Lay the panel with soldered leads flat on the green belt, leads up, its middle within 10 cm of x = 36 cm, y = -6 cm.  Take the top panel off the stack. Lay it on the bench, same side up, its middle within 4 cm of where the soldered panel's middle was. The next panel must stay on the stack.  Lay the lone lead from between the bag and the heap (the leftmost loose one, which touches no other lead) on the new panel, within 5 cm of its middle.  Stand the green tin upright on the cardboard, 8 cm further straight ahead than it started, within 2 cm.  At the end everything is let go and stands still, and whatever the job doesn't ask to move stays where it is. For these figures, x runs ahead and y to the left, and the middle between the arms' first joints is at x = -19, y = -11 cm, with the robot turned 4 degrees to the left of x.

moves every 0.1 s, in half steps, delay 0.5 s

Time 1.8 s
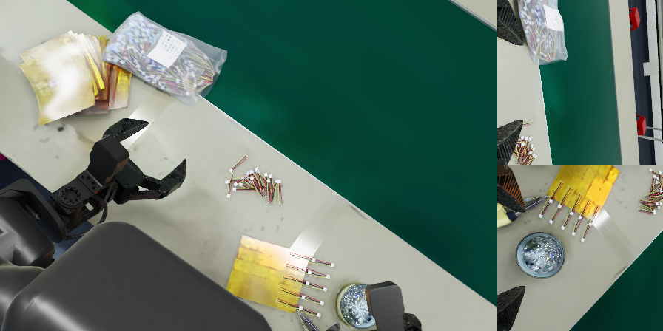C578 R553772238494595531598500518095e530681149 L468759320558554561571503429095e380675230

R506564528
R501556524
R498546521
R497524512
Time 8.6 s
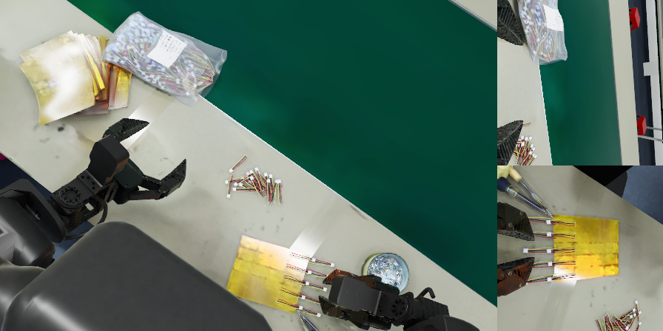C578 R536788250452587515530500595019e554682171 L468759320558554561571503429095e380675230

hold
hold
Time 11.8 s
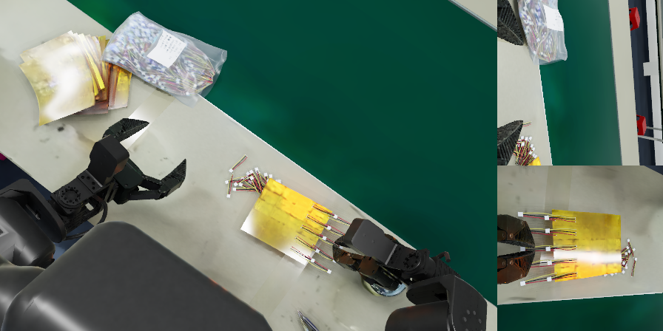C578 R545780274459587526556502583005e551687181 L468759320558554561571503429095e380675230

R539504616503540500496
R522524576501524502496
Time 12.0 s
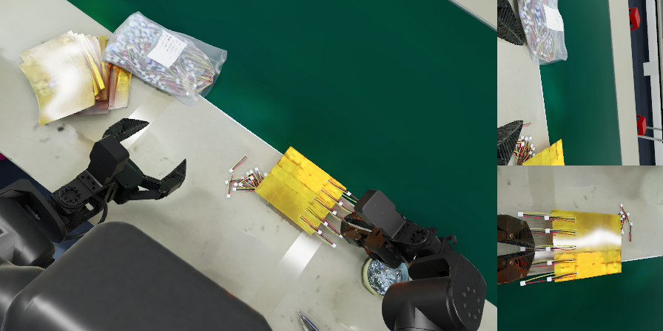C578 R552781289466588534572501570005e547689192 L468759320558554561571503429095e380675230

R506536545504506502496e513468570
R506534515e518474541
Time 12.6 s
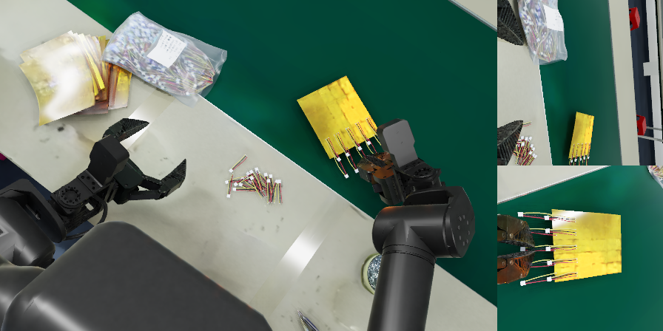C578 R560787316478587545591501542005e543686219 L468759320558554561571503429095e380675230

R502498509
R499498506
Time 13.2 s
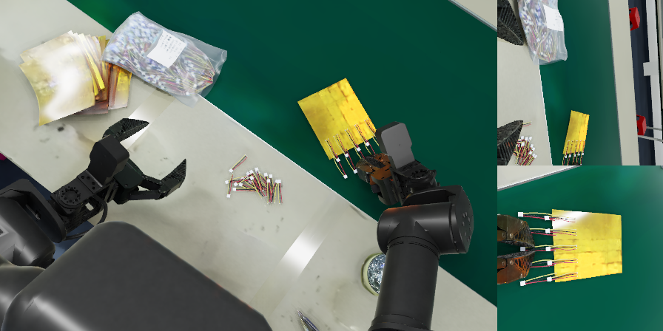C578 R562792316479587545591500542005e544682226 L468759320558554561571503429095e380675230

hold
hold
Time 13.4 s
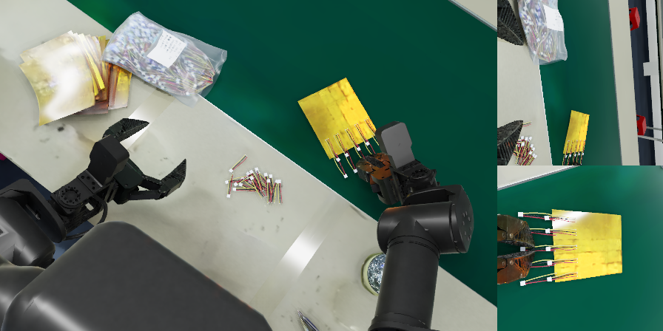C578 R562792316479587545591500542005e544682226 L468759320558554561571503429095e380675230

hold
R500496503500500500520 L478506501502494506460
R500496503500500500520 L456510501504486512460
R501474502500500500516 L420520497508476521460e480478493
R502454499500500500507 L395526496512468529460e478476494
R513428480 L388532487510468533464
R521414454e542514399 L385532486510466533474
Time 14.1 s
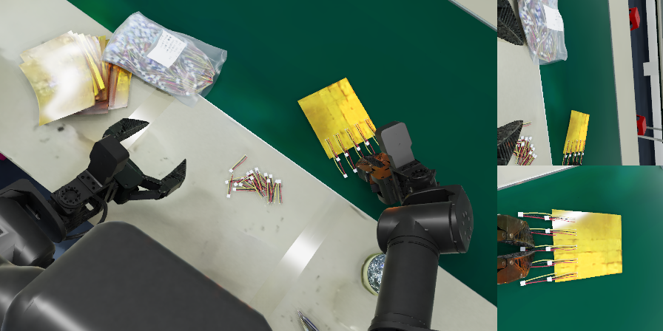C578 R562792316479587545591500542007e544682226 L467759320556555562572505431092e380674229

R535420434e551504392 L380534490511464532486e506500491
R542432416 L377534492512462533495e505508506
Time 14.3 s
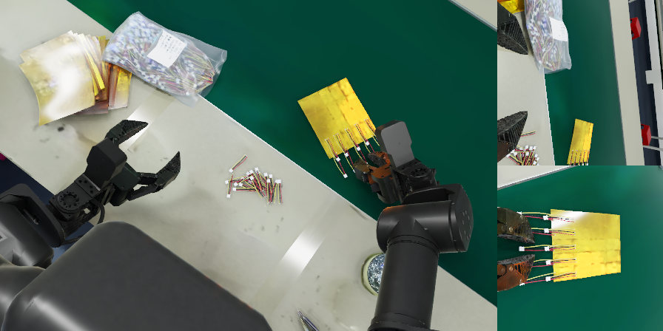C578 R562790316479587544591501542022e544683224 L459760322546556569578512438060e379673228

R534454429 L391530494511468532500
R526468451 L399528496512468529500
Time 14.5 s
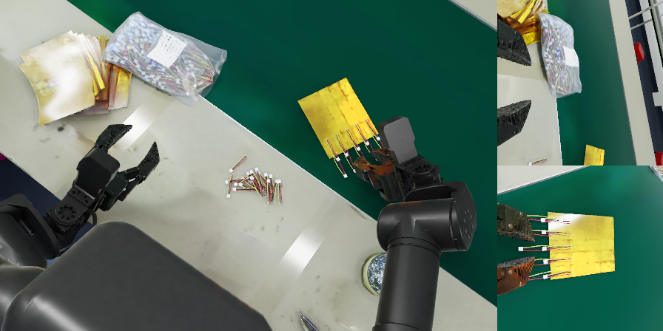C578 R562783316478587545591501542023e546685217 L447763321530557576582525449039e379671226

R509484476 L419522498508474521500e510520517
R506494491 L446516501505482514500e493516530
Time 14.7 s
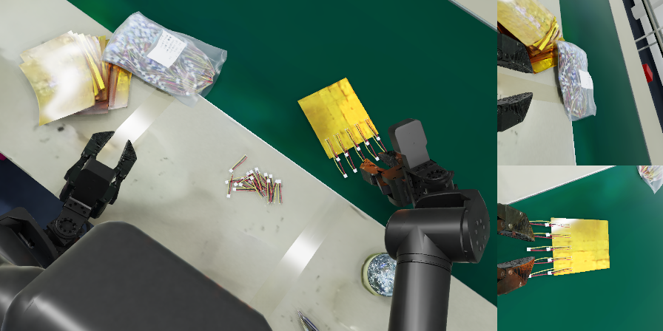C578 R564776312479586546591501541023e549686210 L437765321517556581585534459027e380671224

L481506504503496508500
hold
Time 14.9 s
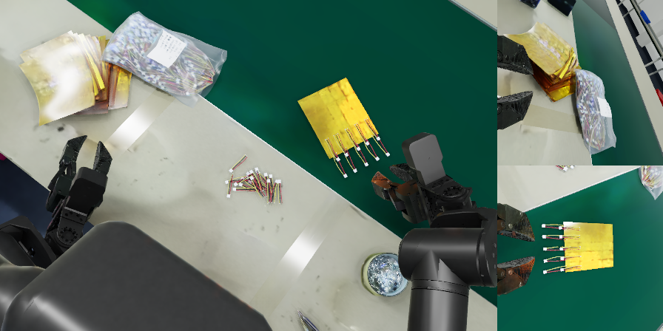C578 R569769302479587545591500542023e553686199 L422769320495552585584548475025e381672224

hold
hold
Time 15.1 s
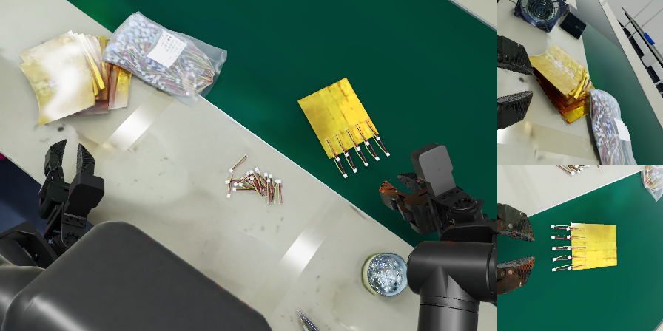C578 R570767299479587545591500542023e554686196 L412772319481549585581556486025e383674225

hold
L501502504503502510500
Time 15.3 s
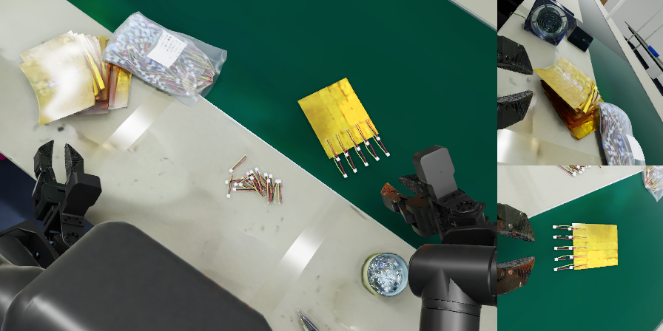C578 R570767299479587545591500542023e555686195 L409772320478547585580559488025e382675227

L500504510504506522500
L502510516506510538500e506530548
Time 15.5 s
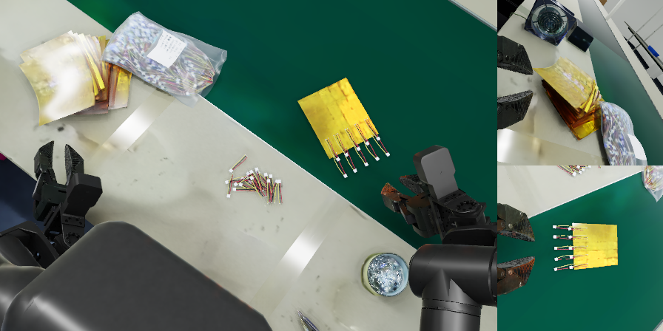C578 R570767299479587545591500542023e555686195 L409773320478547585580559488025e382676228

L503512520508514551500e514540562
L510514527510520557500
L509518526512518559500
L506518525510516560500
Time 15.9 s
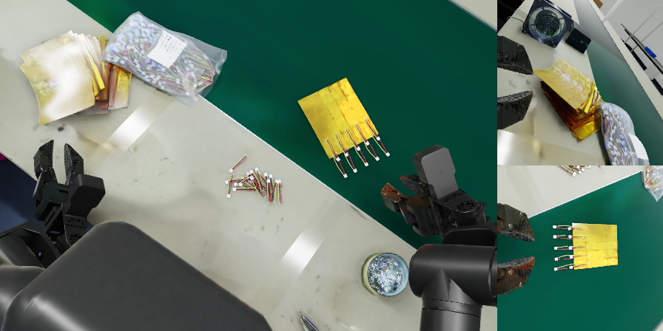C578 R570767299479587545591500542023e555685195 L409773321476544587574566488025e383677230

L506516525510516560500
L505512524508512547500e549534548
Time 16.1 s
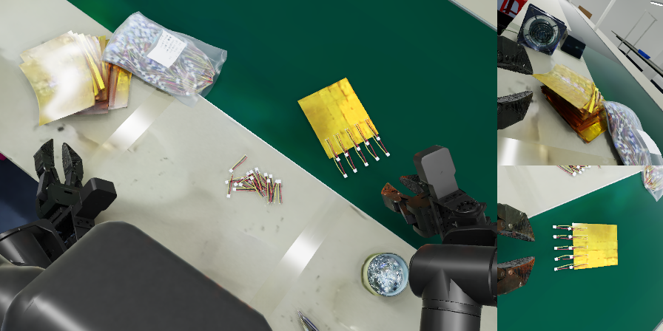C578 R570767299479587545591500542023e555685195 L408774322472536589560579487025e385681234

L503512518505510534500e540524540
L503508528503506518500
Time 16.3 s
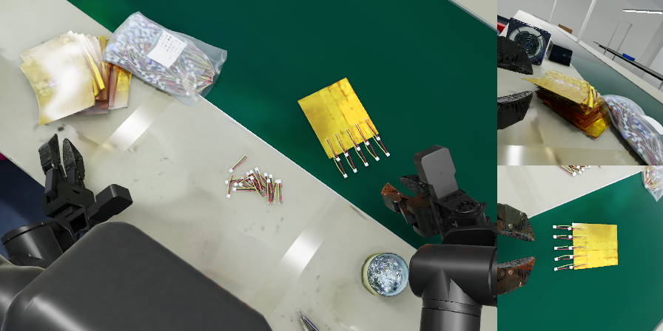C578 R570767299479587545591500542023e555685195 L408775325472525593540591488025e389685239

L496510531
L495504534
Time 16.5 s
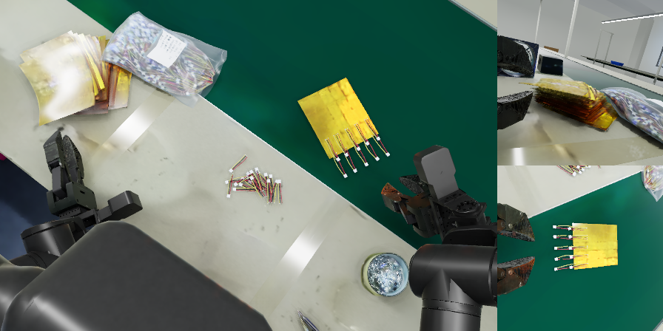C578 R570767299479587545591500542023e555685195 L408776327473515595518598490025e394690244

L491502532
L492502519
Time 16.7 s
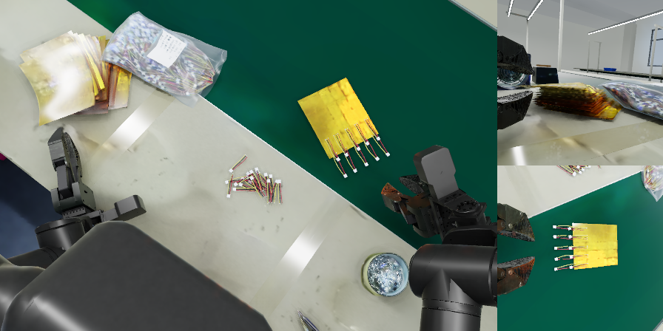C578 R570767299479587545591500542023e555685195 L408777329475510596505600491025e398692248

L496500508
hold
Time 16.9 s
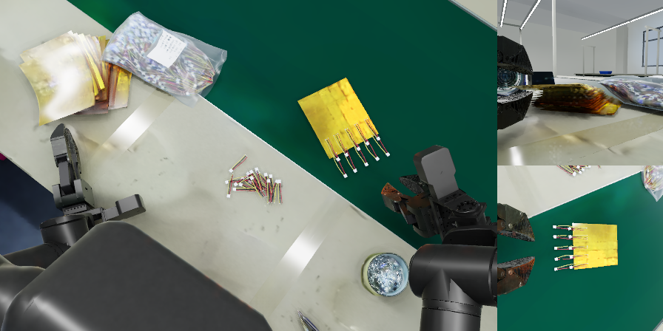C578 R570767299479587545591500542023e555685195 L408778332475509596502600491025e400693250

hold
hold
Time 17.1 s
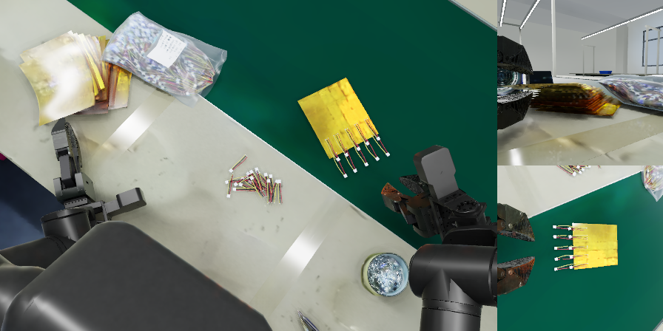C578 R570767299479587545591500542023e555685195 L408778335475509596502600491025e401694252

hold
L497500500500500500475
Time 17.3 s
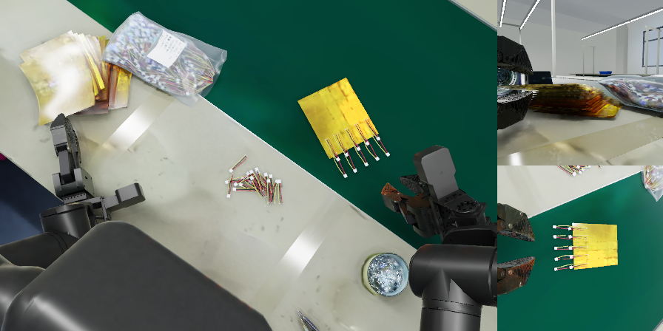C578 R570767299479587545591500542023e555685195 L407779336475509596502600492025e401694253

L497500500500500500475
L499500498500500500484
hold
L504488495
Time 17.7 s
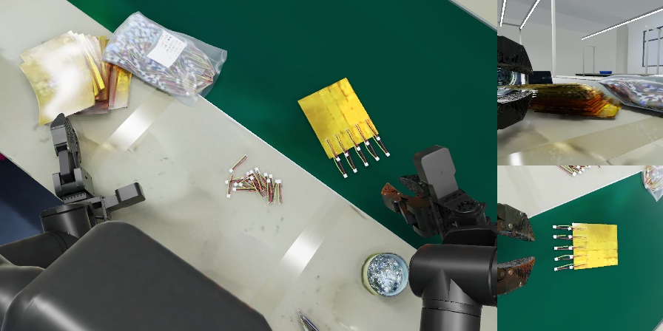C578 R570767299479587545591500542023e555685195 L407779336475509596502600491025e401694253

L506474491
L511458482
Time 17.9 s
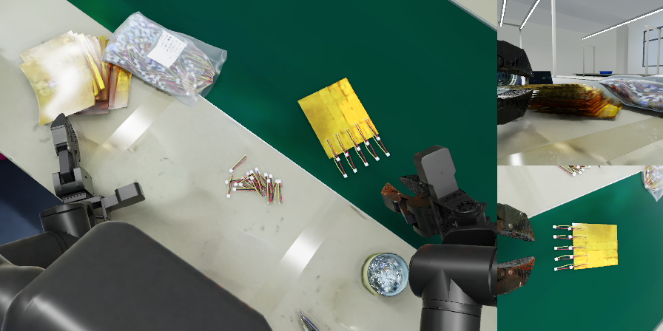C578 R570767299479587545591500542023e555685195 L407778336475509596502600492001e401694253

L514448472
L514456475
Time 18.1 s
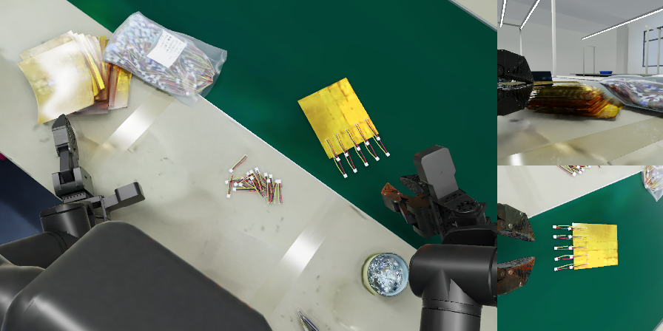C578 R570767299479587545591500542023e555685195 L407778336475509596502600491001e400693252

L510468480
L504484489
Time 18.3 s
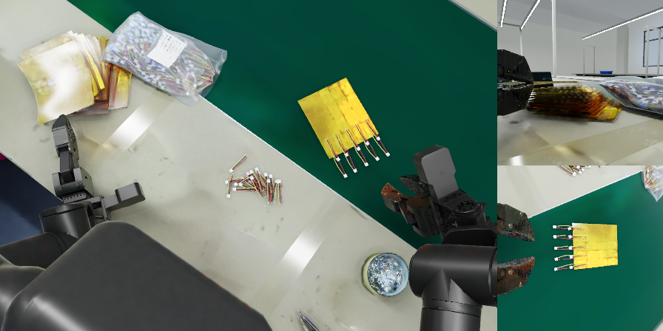C578 R570767299479587545591500542023e555685195 L408776335475509596502600491001e398693251

L502494496
hold
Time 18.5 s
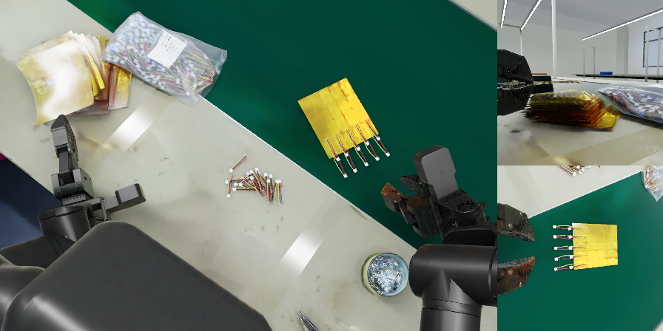C578 R570767299479587545591500542023e555685195 L409771333475509596502600492001e395691248

hold
hold
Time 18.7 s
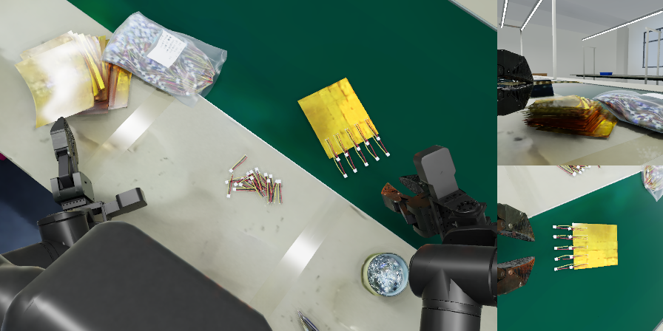C578 R570767299479587545591500542023e555685195 L410767331475509596502600492001e393689246

hold
L518496484500508500500
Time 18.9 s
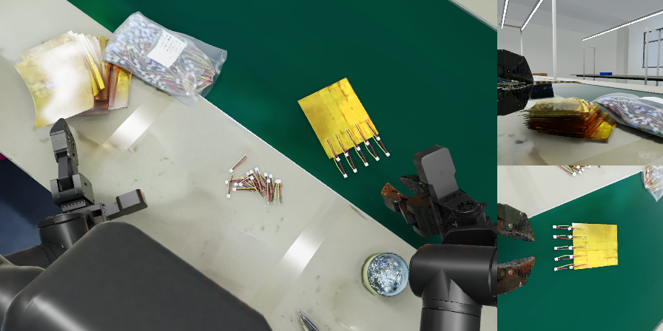C578 R570767299479587545591500542023e555685195 L410767330475509596503600491001e392689245

L534492469498516501500
L562490443497528502500
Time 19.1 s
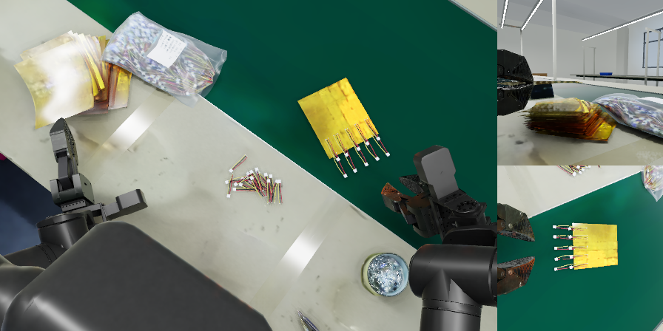C578 R570767299479587545591500542023e555685195 L411766331475509596502600492001e392689245

L583486428496538501500
L594488412496542501500
L596490411494544502500
L597496410494544502500
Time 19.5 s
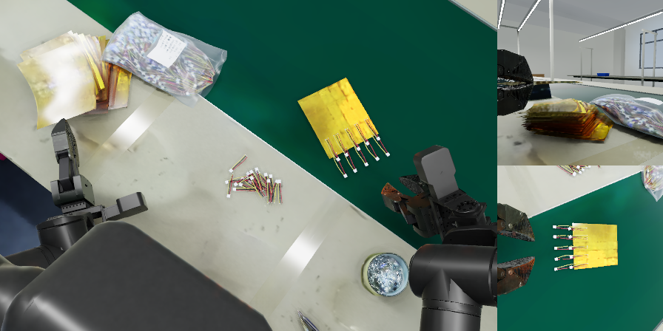C578 R570767299479587545591500542023e555685195 L414765328480509598502600491001e391688244

L597500410496544501500e492492493
L600506410496544501500e499498496
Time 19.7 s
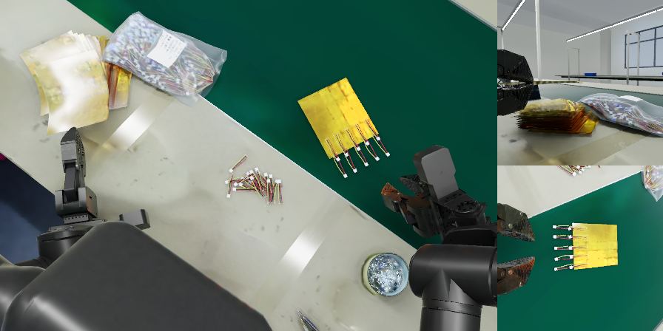C578 R570767299479587545591500542023e555685195 L422764322493509599500600491001e388686243

L596510408494542502500
L598508411494544502500
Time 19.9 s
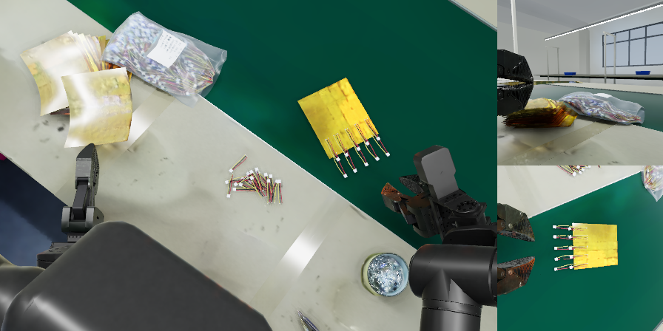C578 R570767299479587545591500542023e555685195 L432762313509511599497599489001e386684242

L601508414496544501500
L599506416496544501500
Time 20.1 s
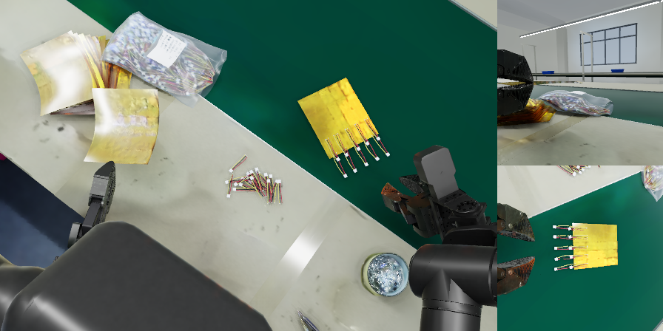C578 R570767299479587545591500542023e555685195 L443762304525512596495599489001e385684242

L599506416496544501500
L598504414498546501500
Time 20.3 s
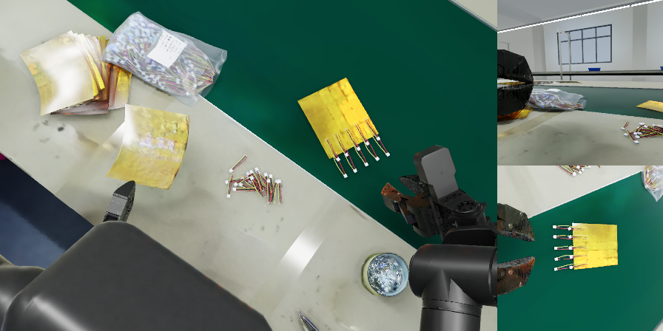C578 R570767299479587545591500542023e555685195 L452763295539514591492599488001e385684242

L598504414498546501500
L599506416496546501500
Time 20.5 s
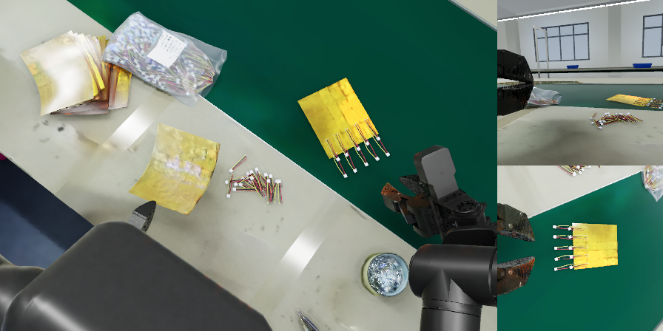C578 R570767299479587545591500542023e555685195 L462763286552516584490599488001e385685244

L599508416496546501500
L579536436499536498500
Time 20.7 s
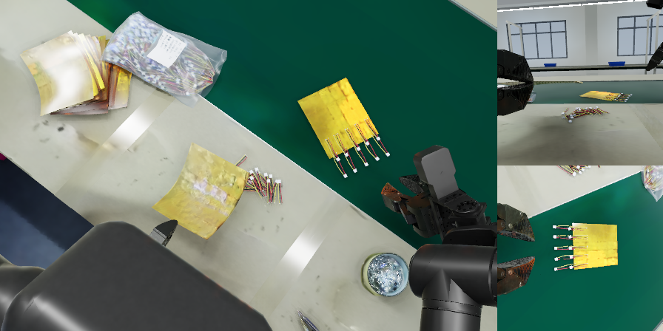C578 R570767299479587545591500542023e555685195 L472764277565518574487598488001e387686246

L558564454499524498500
L531566482501510502500e558522481
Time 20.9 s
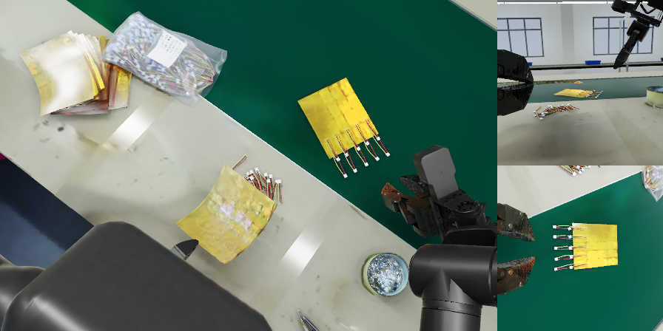C578 R570767299479587545591500542023e555685195 L482765268576519562484598489001e388688249

L512550496
L501542504
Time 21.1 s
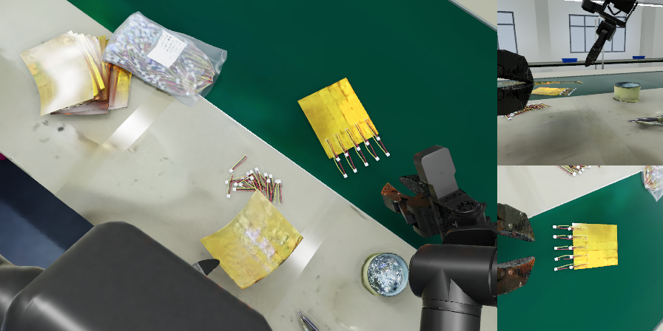C578 R570767299479587545591500542023e555685195 L492766259585521548481598490001e391690252

L502534503
L505518506
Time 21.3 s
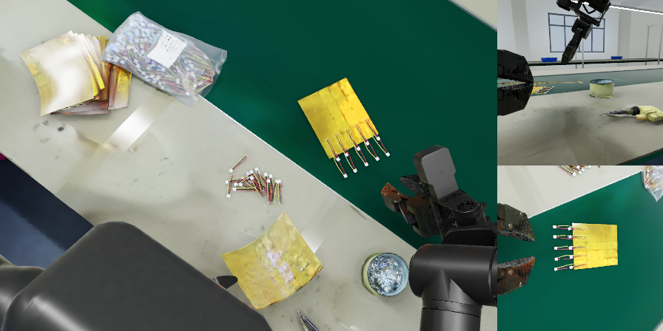C578 R570767299479587545591500542023e555685195 L498772253589521540481598491001e397692252

L504506505
L504500505
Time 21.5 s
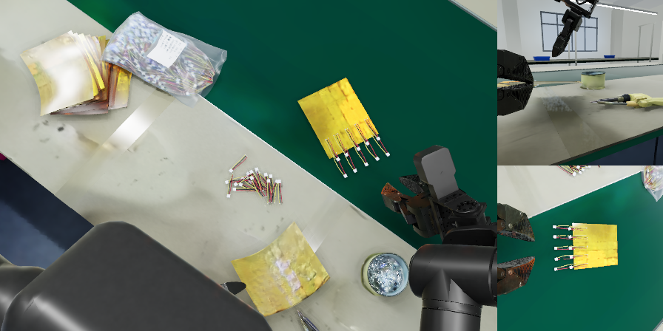C578 R570767299479587545591500542023e555685195 L499776252590521539481598491001e401693251

L504498502
L504498502
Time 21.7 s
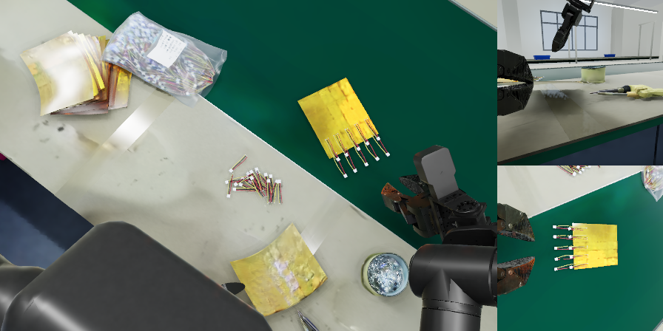C578 R570767299479587545591500542023e555685195 L499780252590521539481598492001e404694249

hold
hold
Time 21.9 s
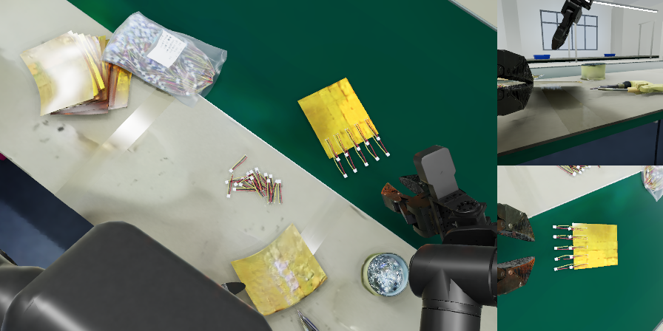C578 R570767299479587545591500542023e555685195 L499782252590521539480598492001e406695248

hold
hold
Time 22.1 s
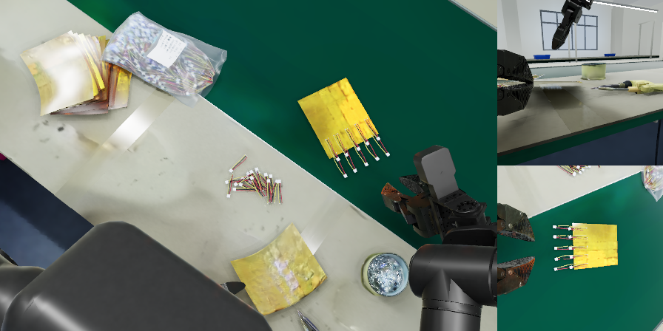C578 R570767299479587545591500542023e555685195 L499782253590521539480598492001e406695249

hold
L500510500496500511514
L500520500490500523510
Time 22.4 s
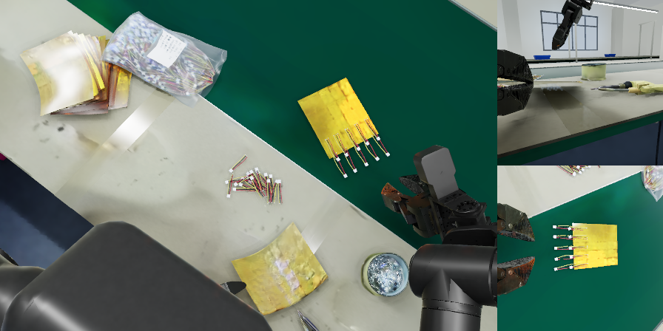C578 R570767299479587545591500542023e555685195 L499782253590521539481598492001e406695249

L498518497486502528507
L495520494484502532500
L483508488490500520500
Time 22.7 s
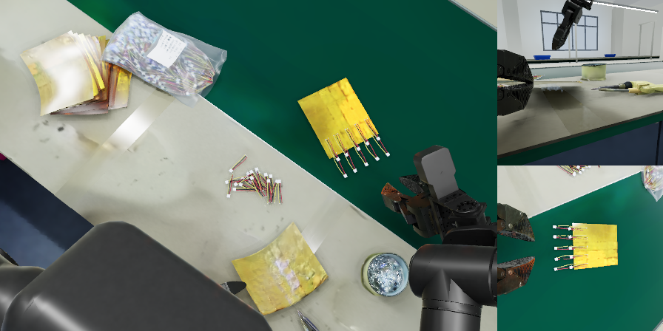C578 R570767299479587545591500542023e555685195 L499782253590521539481598492001e406695249

L472498483
L464488479491496504500
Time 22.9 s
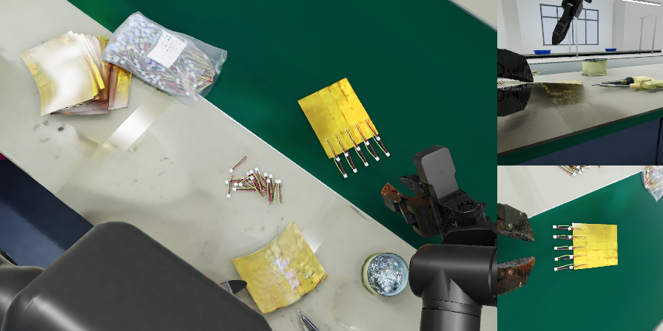C578 R570767299479587545591500542023e555685195 L500784253588528539475596489006e405695250

L468474481482492506500
L482450506465480504500
